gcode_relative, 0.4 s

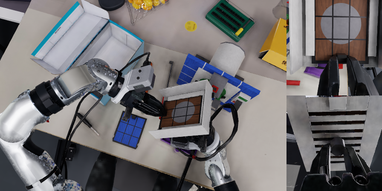R 285 -41 229, 15 65 74, -93 -15 32, 18. L 274 25 228, -1 -90 -43, -93 -15 34, 11. Camera 140 12 807, 25 11 -96, 39 -92 0

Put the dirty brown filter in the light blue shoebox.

T1 G91 G1 X-1.0 Y0.5 Z0.2 A0.0 B0.0 C0.2 S0.0
T2 G91 G1 X-5.4 Y12.2 Z-8.2 A-0.1 B-0.2 C-0.4 S0.0
